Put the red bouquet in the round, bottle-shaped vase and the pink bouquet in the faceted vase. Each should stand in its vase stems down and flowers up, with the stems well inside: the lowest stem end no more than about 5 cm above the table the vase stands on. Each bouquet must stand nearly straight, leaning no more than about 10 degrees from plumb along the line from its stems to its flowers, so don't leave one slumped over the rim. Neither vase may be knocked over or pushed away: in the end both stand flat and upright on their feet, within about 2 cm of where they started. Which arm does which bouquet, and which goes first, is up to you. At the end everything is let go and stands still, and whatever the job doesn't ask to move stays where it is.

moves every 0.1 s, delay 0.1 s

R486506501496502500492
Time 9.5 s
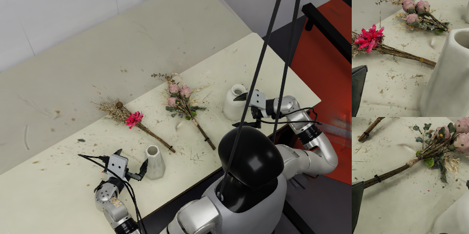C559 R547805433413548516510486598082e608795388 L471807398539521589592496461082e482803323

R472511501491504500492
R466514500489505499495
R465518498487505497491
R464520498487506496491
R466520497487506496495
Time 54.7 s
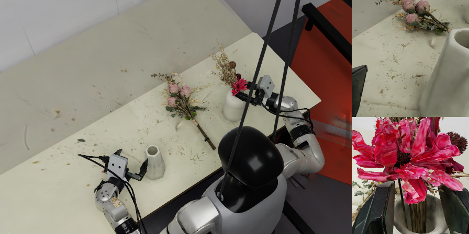C559 R549801455409503542542498591030e601801391 L471807398539521589592496461082e482803323

R499498500500500500474
R499499501500500500475
R499499500500500500476
R500499500501500500476
hold
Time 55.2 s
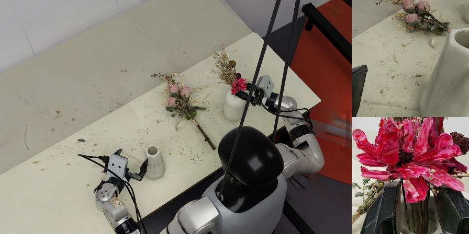C559 R548801455409503542542498591024e601801391 L471807398539521589592496461082e482803323

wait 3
R501496499500500502490
R502492499501500504490
R504491498502499508490
R505492496502499511490
R506494496502499512490
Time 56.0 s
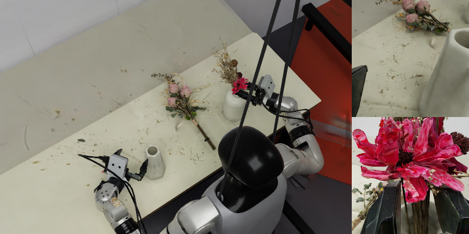C559 R549799455409497542542499591024e601802391 L471807398539521589592496461082e482803323

R506494496503499512490
R506495496503499512490
R506495496503499512490
R505498497503499509490
R504501497502499507490
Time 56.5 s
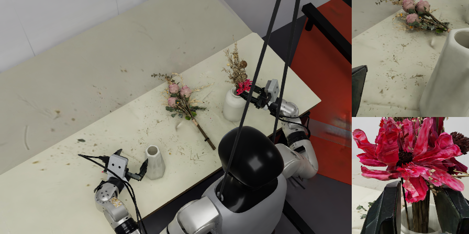C559 R552798453411479541541502591024e597806389 L471807398539521589592496461082e482803323

R502504498501499504490
R501507499
R500506500
R499505499
R498504499
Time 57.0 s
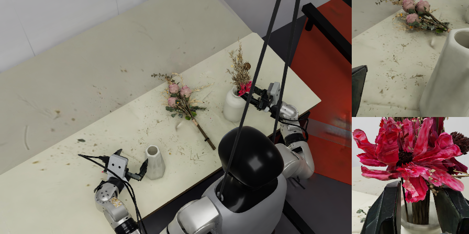C559 R553799453412476540541502591024e596807389 L471807398539521589592496461082e482803323

R498503498
R498502498
R498501498
R498501499
R498502499
R499501499
hold
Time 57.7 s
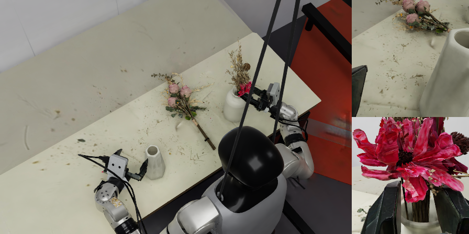C559 R552800453412476540541503591024e595807389 L471807398539521589592496461082e482803323

hold
hold
R500501500500500500533
R500501500500500500533
R500503501500500500526
R501504502500500500507
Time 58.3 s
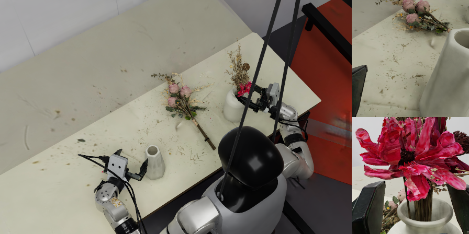C559 R552800452411476539540503592055e595807389 L471807398539521589592496461082e482803323

R501504502
R501504502
R507504499
R514505495
R520504491
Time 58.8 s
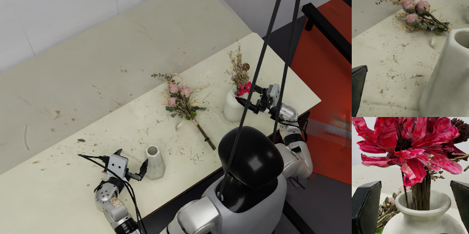C559 R554803452411477538539503592055e595808388 L471807398539521589592496461082e482803323

R522502490
R518500492
R514498492
R512498493
R511497493
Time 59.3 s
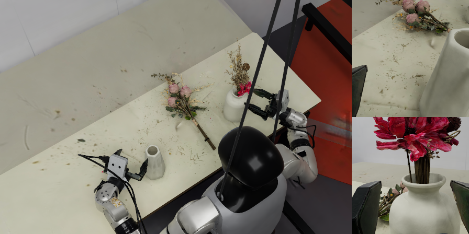C559 R560804448411477539539503592055e598807385 L471807398539521589592496461082e482803323

R509496494
R509497495
R509498495
R509498495
R508498496
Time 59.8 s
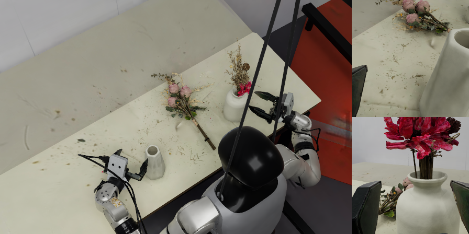C559 R563804445411476539539503592055e599807382 L471807398539521589592496461082e482803323

R505497498
R504498500
R503498500
R503499500
R503499500
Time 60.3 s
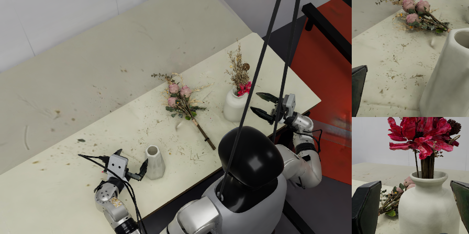C559 R564803444411476538539503592055e600806381 L471807398539521589592496461082e482803323

R502499500
hold
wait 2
R489500490494501496500 L496500497
R479500480489502492500 L493499494
R475500479490499492500 L492499494
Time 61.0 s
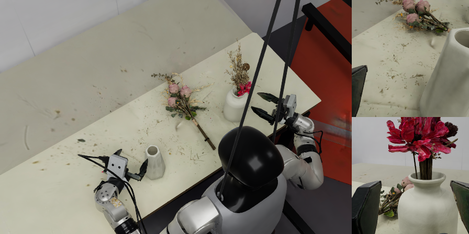C559 R563803441412482543543507590055e602805378 L471807398539522589592496461082e482803323

R469500482489500492494 L491498493
R466502483487502490494 L490499492
R471503484489501490500 L491499493
R468504488490501490500 L492499492
R465509491488504489500 L491498491
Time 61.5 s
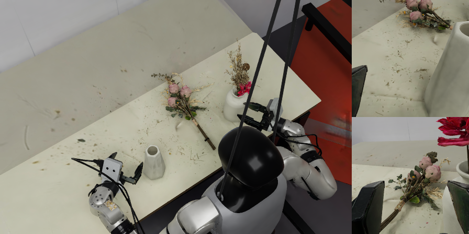C559 R552803435411498546546515588050e606801371 L468807395539522589592496461082e481802322

R471509491489503490500 L492498493
R471513493489504489493 L491498493
R468516497488506487493 L490498492
R474513496491504490500 L492497493
R476518497489504488500 L495497497
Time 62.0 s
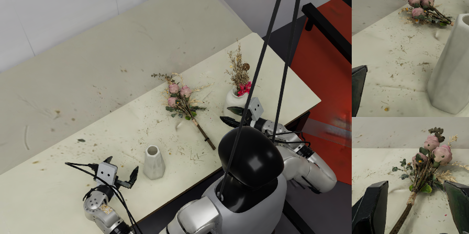C559 R538806434416519551555520581044e606801377 L464807392539522589592495461082e481801321

R474521500488506486500 L498496499
R469523502487506483494 L498497500
R473528502486507481494 L499497500
R478531504484507480494 L499497500
R482530507484507479500 L500497500
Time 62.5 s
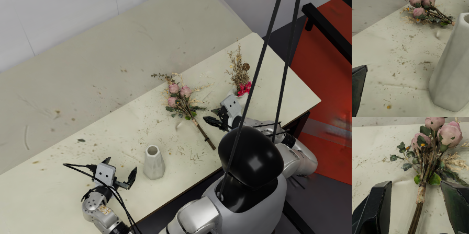C559 R526812436428543555567520572038e595805392 L463807391539522589592495461082e480800321

R485526508485506479500
R488523508487505481500
R493518505490503486500
R494513505492503487500
R494509505492503488500
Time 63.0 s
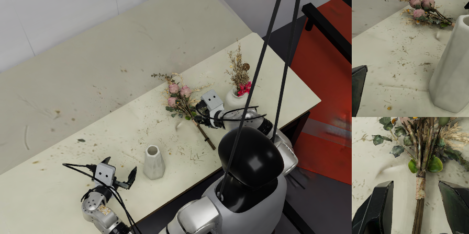C559 R520821440448569550578514561036e579805405 L463806391539521590592496461082e480800321

R492507505493502489500
R495507504494502491500
R494505503495502491500
R494504504495502491500
R493503504494502490500
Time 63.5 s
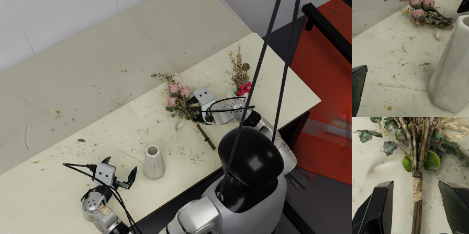C559 R518823442459579545582510557036e572802410 L463806391539521590592496461082e480800321

R494503504494502491500
R495502502496501494500
R497500501
R497498501
R496496501
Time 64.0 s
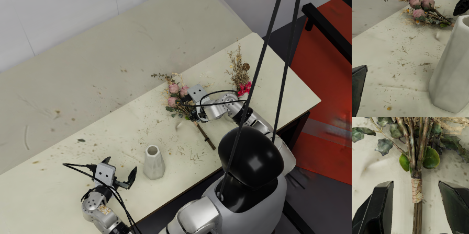C559 R517825443469586540584506554036e567799412 L463806391539521590592496461082e480800321

R495495501
R496495501
R497497501
R499498501
R499499501
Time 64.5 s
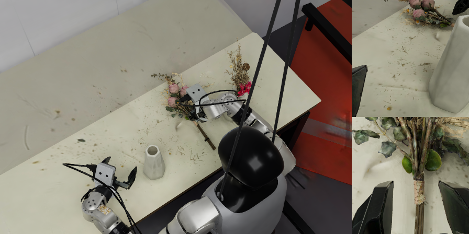C559 R516825443468586540584505554036e566799412 L463806391539521590592496461082e480800321

Re497503498
hold
R501499502
R502500502
hold
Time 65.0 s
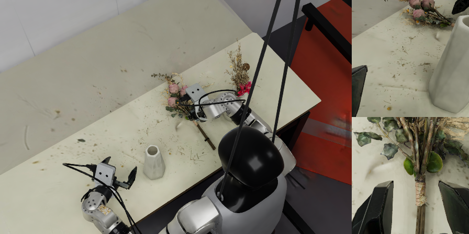C559 R516824443468586541583505555036e565799412 L463806391539521590592496461082e480800321

hold
R499507503496500496500
R497515507491501491500
R498513506492501492500
R499516503492501492500
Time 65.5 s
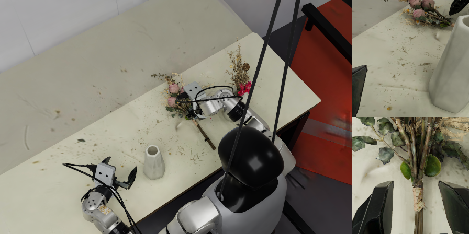C559 R515826446473589537584504553036e563797414 L463806391539521590592496461082e480800321

R499515503493500493500
R498513504494500493500
R500510502496500495500
R499509501497500496500
R498507501498500497500
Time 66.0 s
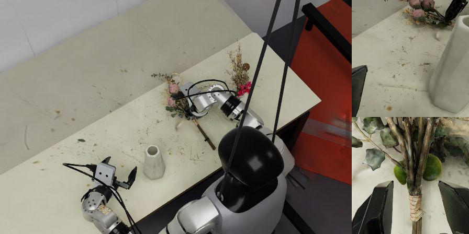C559 R515832447482594528585501552036e558792415 L463806391539521590592496461082e480800321

R498507502498500497500
R498507502497500497500
R498507502497500497500
R499506501498500497500
R499503500
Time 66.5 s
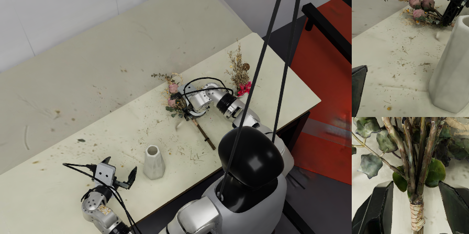C559 R515835448486596524586500551036e555789416 L463806391539521590592496461082e480800321

hold
R498500500501499500464
R498499500501499500464
R499499500501499500479
R499499500501499500487
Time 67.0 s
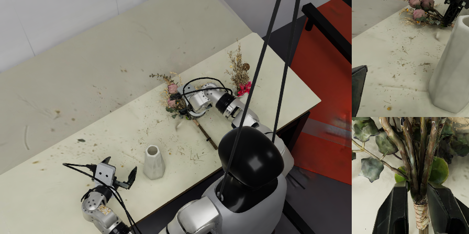C559 R515836448487596524586499551013e554789416 L463806391539521590592496461082e480800321

R498499500500499500488
R500500500500500500488
hold
hold
hold
